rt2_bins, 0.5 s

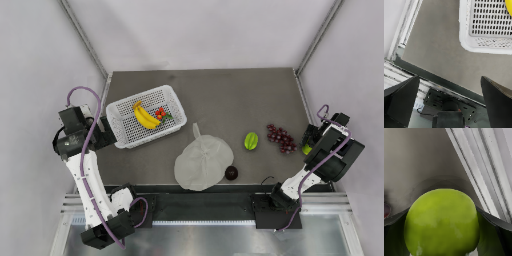R 248 -515 19, 32 -18 -93, -49 -87 0, 71. L 178 389 248, 53 25 -81, 43 -90 0, 87. Camera -163 18 963, 49 3 -87, 0 -100 -3

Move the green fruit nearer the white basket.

0 126 138 167 130 131 147 167 128 128 128 128 128 128 0
